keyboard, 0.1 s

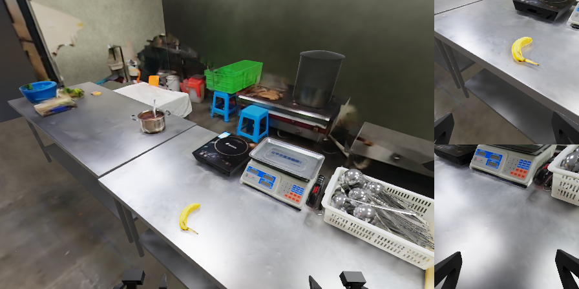R 306 632 287, 1 37 93, 100 2 -2, 89. L -189 636 292, 0 37 93, 100 0 0, 89. Base. Head 0 33. Camera 810, 0 55 84, 100 0 0

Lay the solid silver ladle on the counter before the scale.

B 5 -2 0.4
